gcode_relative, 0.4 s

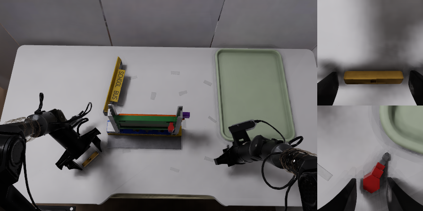R 221 -244 20, 14 16 -98, 34 -93 -10, 31. L 201 229 16, -28 -30 -91, 73 -68 0, 80. Camera 32 2 929, 37 0 -93, 2 -100 1

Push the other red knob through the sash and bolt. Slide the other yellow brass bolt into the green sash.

T1 G91 G1 X-0.2 Y0.1 Z-0.4 A0.0 B0.0 C0.0 S0.0
T2 G91 G1 X-0.2 Y0.0 Z-0.3 A0.0 B0.0 C0.0 S24.8
